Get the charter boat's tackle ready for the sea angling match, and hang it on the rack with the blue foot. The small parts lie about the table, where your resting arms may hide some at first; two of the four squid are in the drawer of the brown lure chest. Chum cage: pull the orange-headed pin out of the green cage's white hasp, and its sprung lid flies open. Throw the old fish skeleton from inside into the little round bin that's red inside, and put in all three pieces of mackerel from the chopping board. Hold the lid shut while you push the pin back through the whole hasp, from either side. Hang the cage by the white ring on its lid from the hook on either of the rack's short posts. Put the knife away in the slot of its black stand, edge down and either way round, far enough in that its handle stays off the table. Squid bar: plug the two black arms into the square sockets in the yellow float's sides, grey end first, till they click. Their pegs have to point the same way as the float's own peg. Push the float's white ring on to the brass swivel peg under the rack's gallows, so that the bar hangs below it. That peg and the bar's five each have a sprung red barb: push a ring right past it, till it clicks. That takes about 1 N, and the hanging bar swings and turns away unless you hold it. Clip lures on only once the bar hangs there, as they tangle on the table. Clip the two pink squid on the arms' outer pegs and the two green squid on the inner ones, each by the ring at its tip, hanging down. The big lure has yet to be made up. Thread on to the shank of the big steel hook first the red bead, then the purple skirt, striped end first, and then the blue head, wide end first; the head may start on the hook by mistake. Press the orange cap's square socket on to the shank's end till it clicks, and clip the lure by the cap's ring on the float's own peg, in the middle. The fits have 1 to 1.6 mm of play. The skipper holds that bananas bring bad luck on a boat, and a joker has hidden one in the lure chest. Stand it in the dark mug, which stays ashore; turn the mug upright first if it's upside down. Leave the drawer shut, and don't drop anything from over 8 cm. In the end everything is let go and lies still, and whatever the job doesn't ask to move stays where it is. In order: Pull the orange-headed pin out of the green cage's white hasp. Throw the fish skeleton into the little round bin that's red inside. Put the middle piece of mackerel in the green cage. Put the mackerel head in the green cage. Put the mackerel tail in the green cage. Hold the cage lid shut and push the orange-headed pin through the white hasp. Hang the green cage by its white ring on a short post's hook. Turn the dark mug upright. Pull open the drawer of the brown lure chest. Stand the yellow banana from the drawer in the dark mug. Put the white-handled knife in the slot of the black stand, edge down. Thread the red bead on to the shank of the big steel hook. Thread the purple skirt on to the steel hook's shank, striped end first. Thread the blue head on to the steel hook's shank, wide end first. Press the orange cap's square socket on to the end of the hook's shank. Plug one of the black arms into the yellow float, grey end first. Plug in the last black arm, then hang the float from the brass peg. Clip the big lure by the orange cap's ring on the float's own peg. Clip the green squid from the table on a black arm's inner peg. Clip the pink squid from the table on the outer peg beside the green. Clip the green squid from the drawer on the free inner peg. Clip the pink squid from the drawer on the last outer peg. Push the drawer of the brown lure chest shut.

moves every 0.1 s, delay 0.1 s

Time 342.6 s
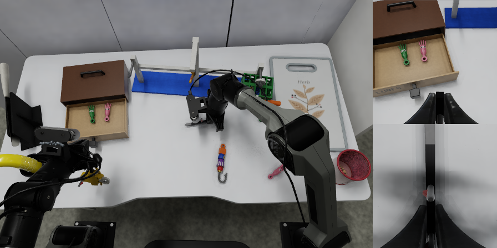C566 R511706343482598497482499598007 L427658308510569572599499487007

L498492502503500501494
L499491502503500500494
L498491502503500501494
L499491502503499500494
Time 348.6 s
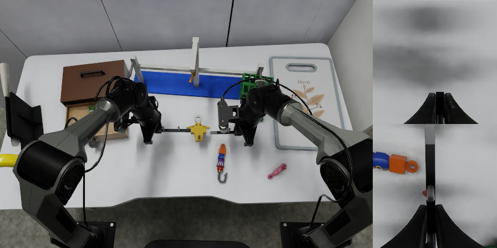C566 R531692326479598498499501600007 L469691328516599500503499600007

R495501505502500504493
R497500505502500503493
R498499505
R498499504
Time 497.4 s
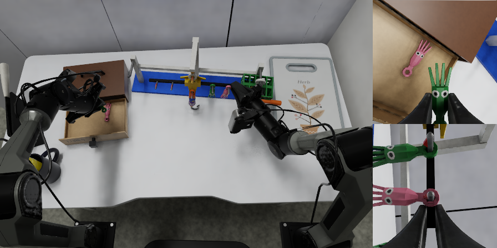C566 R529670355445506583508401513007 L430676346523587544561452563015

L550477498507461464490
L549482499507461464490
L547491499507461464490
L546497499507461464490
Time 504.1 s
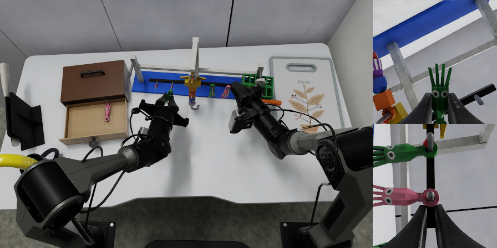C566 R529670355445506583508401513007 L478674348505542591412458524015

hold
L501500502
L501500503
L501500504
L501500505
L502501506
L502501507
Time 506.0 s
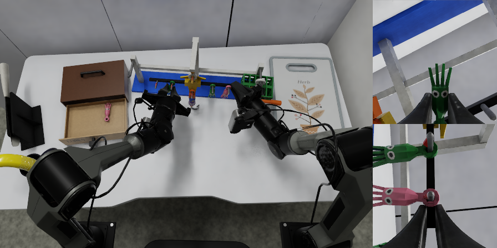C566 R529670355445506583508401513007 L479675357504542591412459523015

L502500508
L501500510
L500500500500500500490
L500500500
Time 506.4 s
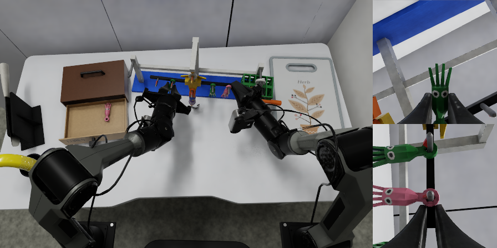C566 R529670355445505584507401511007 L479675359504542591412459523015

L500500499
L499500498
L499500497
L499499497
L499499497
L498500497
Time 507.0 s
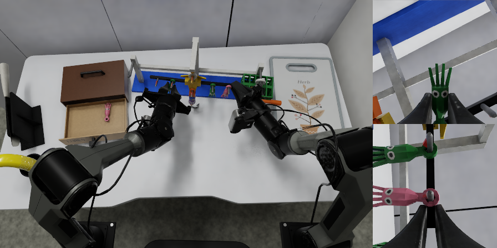C566 R529670355445506583508401512007 L479675358504542591412459523015

L498500498
L498500498
L499500498
L499500498
L498500498
L498500498
L499499497500500500514
L500499496500500500512
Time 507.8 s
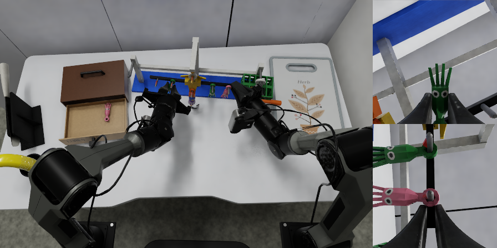C566 R529670355445506583509401513007 L479675358504542591412459523017

L499499497500500500508
L499499497
L498499490
L496499483
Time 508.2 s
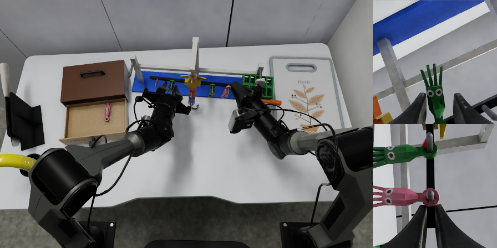C566 R529670354445506583509401513007 L479676358504542590412459523026

L494496474
L492491468501500500500
L487476466501502502514
L482463465500503503514
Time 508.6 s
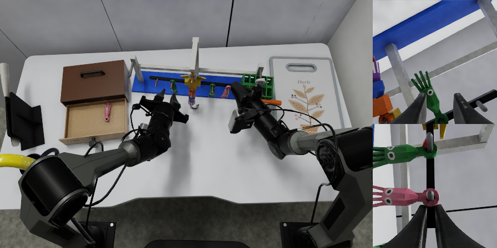C566 R529670354445506583509401513007 L477673349506542590413458525033

L484455473501508507507
L489455479502512511500
L501466494505522519500
L509476507507529526500
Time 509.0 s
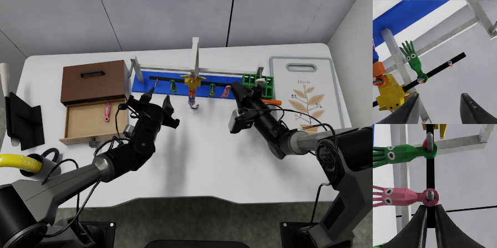C566 R529670354445506583509401513007 L473658343513540591421449533040

L510489513507534534500
L509495513507537540500
L505499511509538542500
L502501510511539541500
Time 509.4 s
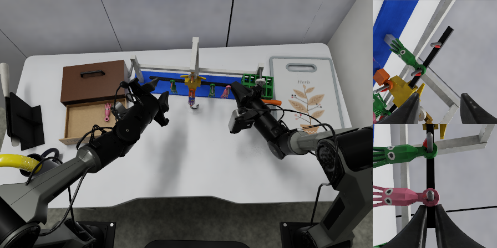C566 R529670354445506583509401513007 L475655348531542585465422552040

L501502507512540539500
L499502505514541538500
L497501502517542537500
L495500500518542535500
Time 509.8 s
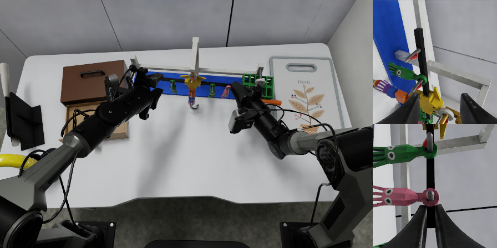C566 R529670354445506583509401513007 L473656351548548574524412542040

L487507495514540533500
L480514491510538534500
L468524486503533534500
L460530483498528534500
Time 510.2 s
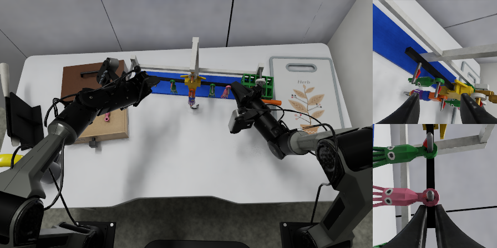C566 R529670354445506583509401513007 L467659350556560557567426512040

L450532482492520533500
L444532482490514533500
L438528483488507532500
L435524484488502531500
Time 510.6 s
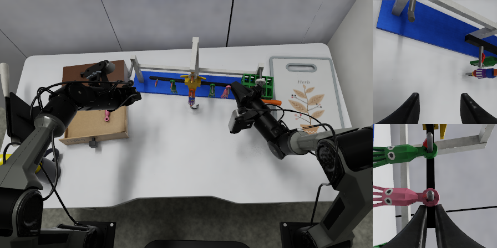C566 R529670354445506583509401513007 L449669344538583541591458501040

L434520487489499529500
L434518490490497528500
L449527502492498522500
L463536512495499517500
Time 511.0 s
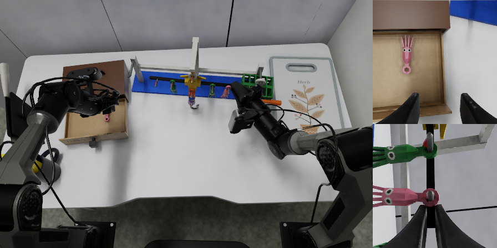C566 R529670354445506583509401513007 L428677341509595531599489506040

L480540519497501510500
L490538523500502506500
L496529520501503503500
L498520517502502501500
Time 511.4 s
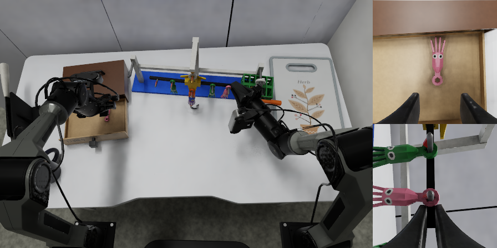C566 R529670354445506583509401513007 L422690346500597526600499504040

L499509511
L500503507
L501499505
L501499504
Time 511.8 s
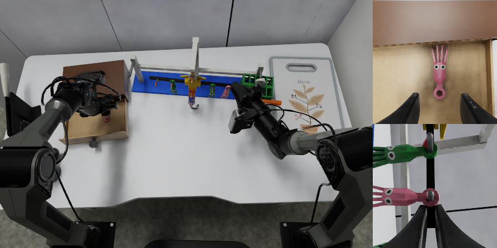C566 R529670354445506583509401513007 L422693348500596527600499504040

L501499503
L501499503
L501499503
L501499503
L501499503
L501499503
L501499502
hold
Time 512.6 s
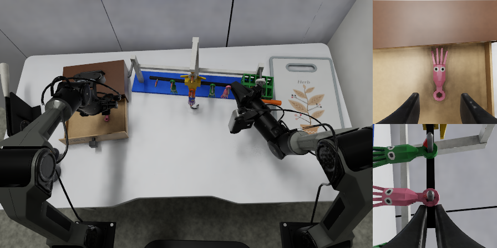C566 R529670354445506583508401513007 L422693349500596527600499503040

hold
hold
L500505502
L500509503
L500516505
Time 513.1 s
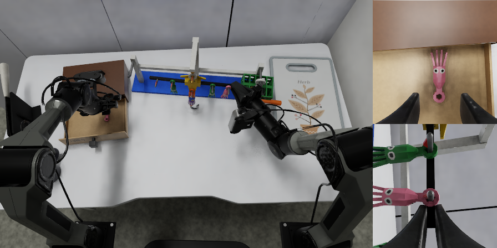C566 R529670354445506583508401513007 L422694350500596528600499503040

L500521507
L499523507
L499522506
L499518505
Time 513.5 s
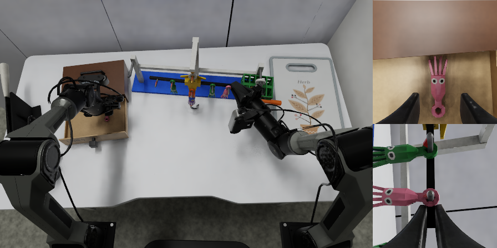C566 R529670354445506583508401513007 L422700352500596528600499502040

L499514504501499500500
L499512503
L499511502
L499508500
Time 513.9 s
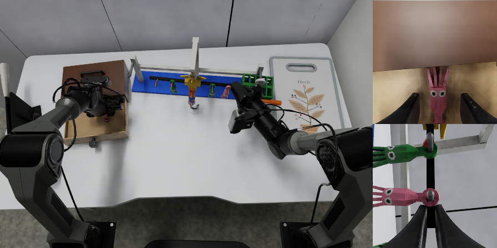C566 R529670354445506583508401513007 L422705354500596529600499502040

L499505498
L499503497
L499502497
L499502497499498500460
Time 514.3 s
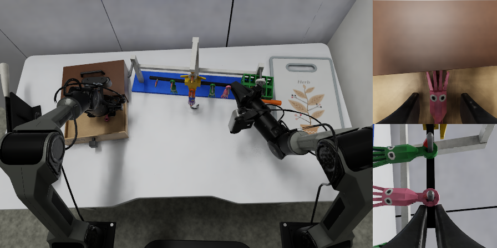C566 R529670354445506583508401513007 L422706354500596529600499502040

L499502497499498500460
L499502497499498500477
L499503497499499500486
L499502497499499500486
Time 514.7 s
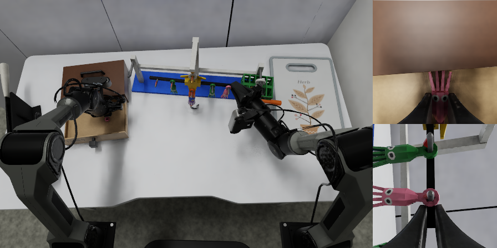C566 R529670354445506583508401513007 L422706354500596529600499502015

L499502497499499500486
L500502497
L500502497
L499499497
L499495497
L500496497
L500496497
L500496497
L500496497
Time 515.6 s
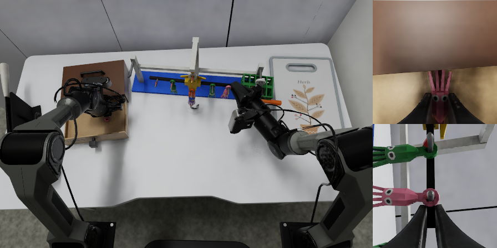C566 R529670354445506583508401513007 L422706354500596529600500502015

L500496497
L500497497
L499496498
L500496498
L500496498
L500496497
L500496498
L500497498
L500496498
L500496498
L500496498
L500496498
L500497498
L500497498
L500497499
L500497499
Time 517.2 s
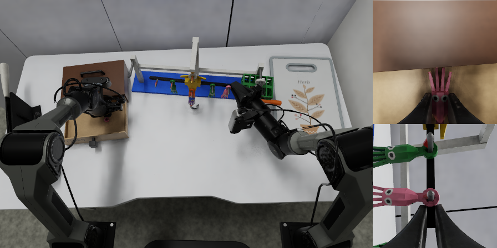C566 R529670354445506583508401513007 L422705353500596528600500503015

L500498499
L500498499
hold
hold
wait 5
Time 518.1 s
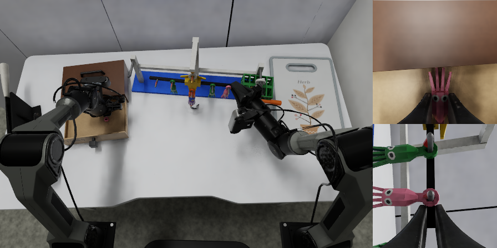C566 R529670354445506583508401512007 L422704354500596529600499503015

hold
L500492497
L500484494
L501472490500499499490
L502465486500499498490
L507462480501492491490
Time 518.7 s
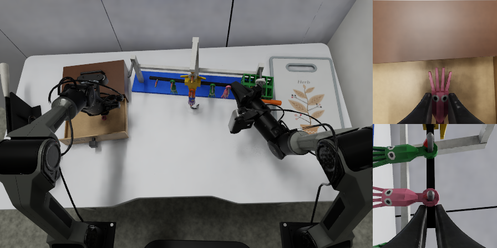C566 R529670354445506583508401512007 L422696351499596530600499505015

L511462476501486485490
L516464470503477477490
L521465466504470470490
L524465464506465466490
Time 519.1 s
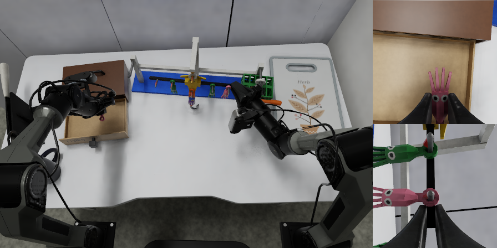C566 R529670354445506583508401512007 L426682342513593535594478526015

L525464464506464464490
L525464468507463464490
L525464472507463464490
L526471487507461464490
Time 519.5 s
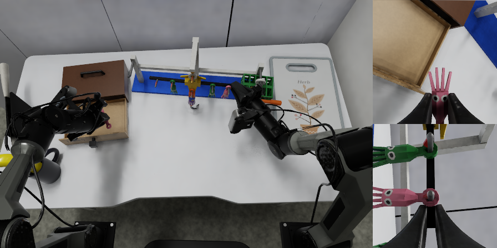C566 R529670354445506583508401512007 L434670329530581550561443556015

L526478501507461465490
L528489522506459466490
L529498537506459467490
L530507544506458466490
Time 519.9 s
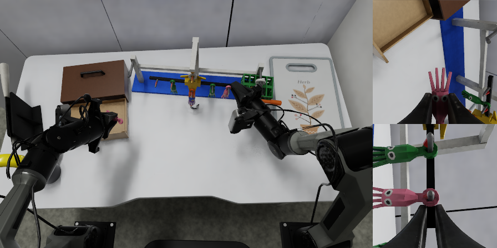C566 R529670354445506583508401512007 L442665331531567567513427567015

L531516545505457466490
L532518535506460466490
L522512522506473475490
L528509518509476473490
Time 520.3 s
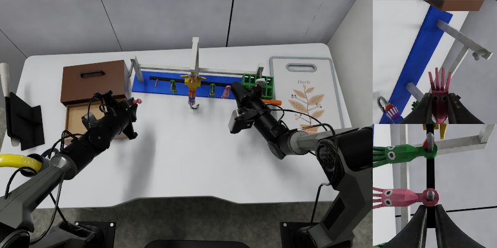C566 R529670354445506583508401512007 L453670343519554582457430556015

L528510513511477475490
L526513509512474475490
L514510511509480483490
L506507515505487491490
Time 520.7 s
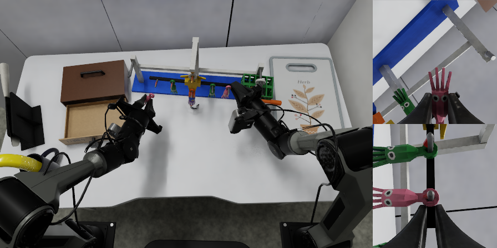C566 R529670355445506583508401512007 L463673346510541591426442534015

L502502513503494497490
L501500508502498500490
L500501504
L500501503
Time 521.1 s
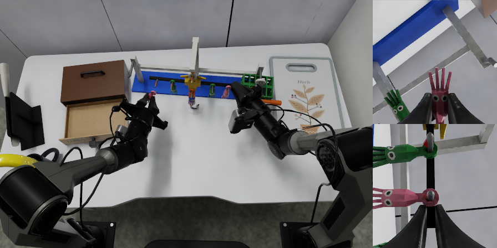C566 R529670355445506583508401512007 L463674349505538592421445527015

L500501504
L500501504
L500501503
L500501503
L500501503
L500501503
L500501503
L500501503
L500500503
L500500502
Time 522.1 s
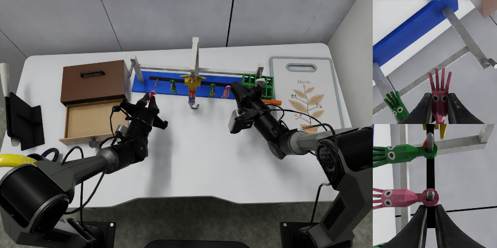C566 R529670355445506583508401512007 L463675349505538592421445526015

hold
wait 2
L501500504
L503501507
L503501508
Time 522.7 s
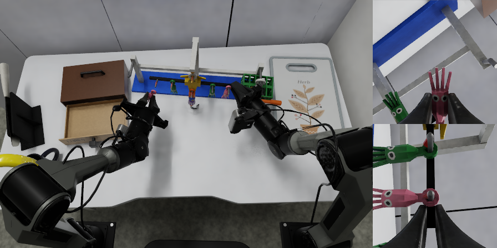C566 R529670355445506583508401512007 L464675350504537593421445526015

L502501508
L501501505
L500501503
hold
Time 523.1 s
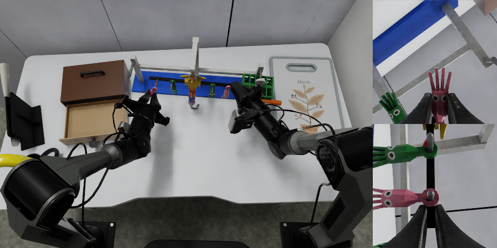C566 R529670355445506583508401512007 L464675352504537593421445525015

hold
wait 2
L501501501
L501502502
L501501504
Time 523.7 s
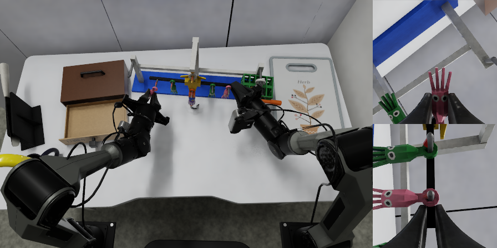C566 R529670355445506583508401512007 L464675353504537593421444526015

L501501505
L502501506
L502501506
L502501507
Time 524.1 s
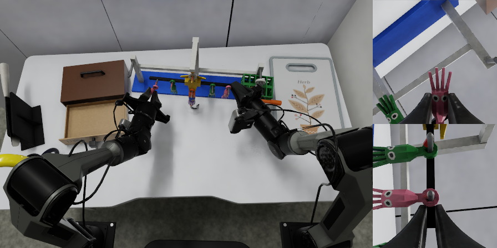C566 R529670355445506583508401513007 L465675355504537593421444526015

L502501508
L502501506
L502501506
L502502507
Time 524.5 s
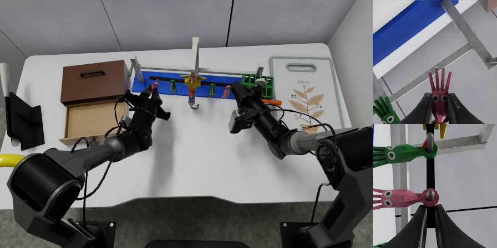C566 R529670355445506583508401513007 L465675357504537593421444526015

L502502507
L502501507
L502501507
L502502506
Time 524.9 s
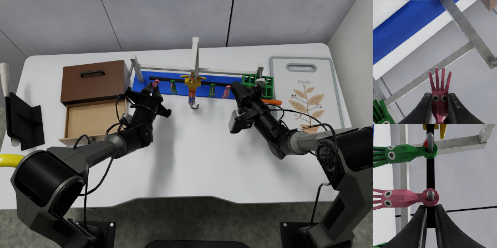C566 R529670355445506583508401513007 L466676360504537593421444526015

L502501507
L502501507
L502501507
L502501508
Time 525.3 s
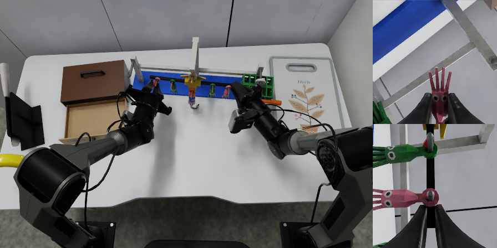C566 R529670355445506583508401512007 L466676362504537593421444526015

L502501509
L500500500
L500500500
L500500499
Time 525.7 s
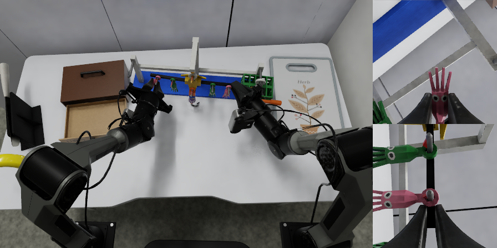C566 R529670355445505583507401511007 L466676363504537593421444526015

L499500498
L499500497
L499500496
L499499496
L499499496
L499500497
L499500497
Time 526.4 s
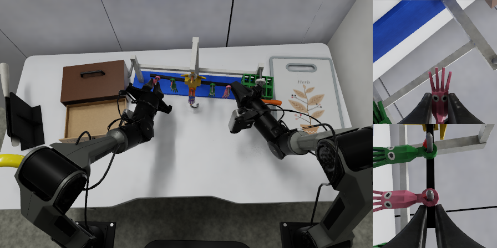C566 R529670355445506583508401512007 L466676362504537593421444526015

L499500497
L500500496500500500514
L500499495500500500512
L500499496500500500508
L500499496
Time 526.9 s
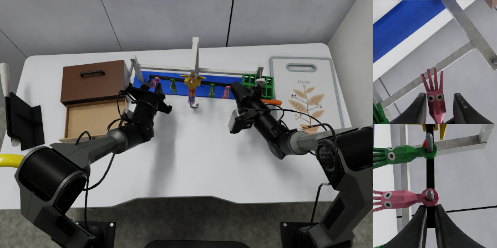C566 R529670354445506583510401514007 L466676362504537593421444526026

L498499489
L497500481
L496500476
L495498474
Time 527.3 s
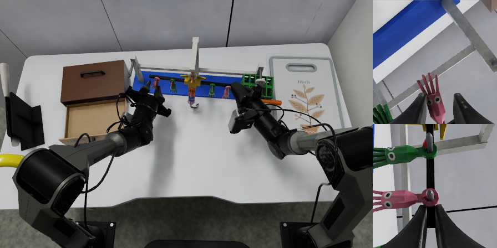C566 R529670354445506583510401514007 L465677359505538592422443527026

R502496500501500496523 L496498478
R503494500500500494523 L496497482
R502496500499500494516 L497496489
R501504500497500495500 L498496493
